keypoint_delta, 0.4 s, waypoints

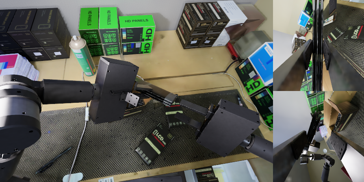R 157 384 136, -82 19 53, -3 92 -39, 48. L 44 364 188, 78 55 30, -27 73 -63, 19. Camera 630, 4 89 46, 100 -4 0

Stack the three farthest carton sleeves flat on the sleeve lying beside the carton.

R502489494523489526492483504 L506495497513479508503505480
